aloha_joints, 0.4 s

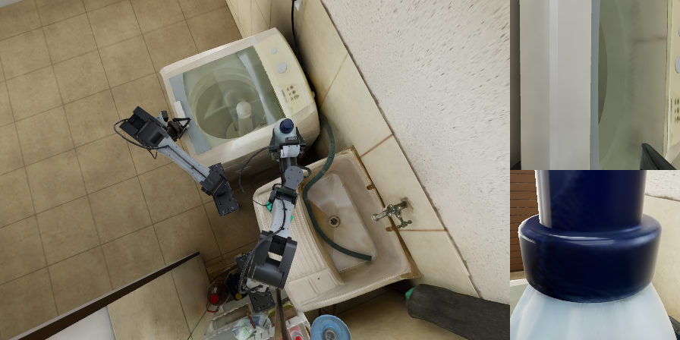R joints 50 109 55 54 -22 -2, 289 258 394, 30 95 1, 95 -30 4, 75. L joints 121 147 75 -32 65 25, -48 559 90, 82 39 -41, 44 2 90, 51. Camera 80 9 1233, 8 19 -98, 93 -37 0
[2.115, 2.562, 1.306, -0.551, 1.134, 0.431, 0.52, 0.871, 1.898, 0.966, 0.945, -0.390, -0.039, 0.76]

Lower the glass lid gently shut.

[2.176, 2.615, 1.429, -0.841, 1.221, 0.630, 0.51, 0.987, 2.050, 1.161, 0.904, -0.241, -0.020, 0.41]
